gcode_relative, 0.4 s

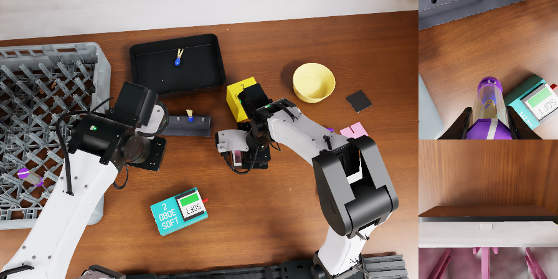R 318 -100 25, 2 21 -98, 100 1 2, 78. L 277 131 207, 25 -8 -97, -34 -94 -1, 26. Camera 21 11 915, 36 -2 -93, -8 -100 -1

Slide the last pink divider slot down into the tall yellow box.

T1 G91 G1 X0.0 Y-0.4 Z0.0 A0.1 B0.0 C0.2 S73.1
T2 G91 G1 X0.0 Y0.0 Z0.0 A0.0 B0.0 C0.0 S0.0
